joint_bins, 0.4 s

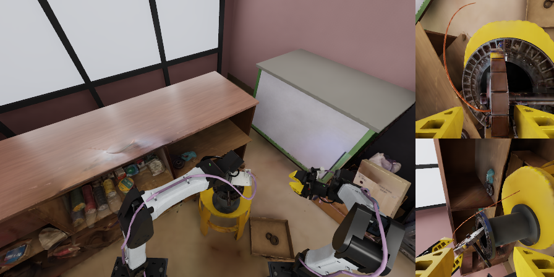R joints -32 90 55 -42 -69 14, 323 -329 234, 56 75 -35, -22 -28 -94, 50. L joints -52 107 96 -48 -7 44, 310 -51 252, 41 -33 -85, -90 -1 -43, 43. Camera -79 33 940, 67 2 -74, 3 -100 0

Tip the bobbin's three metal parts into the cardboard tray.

128 128 128 128 128 128 135 127 116 137 106 127 124 117
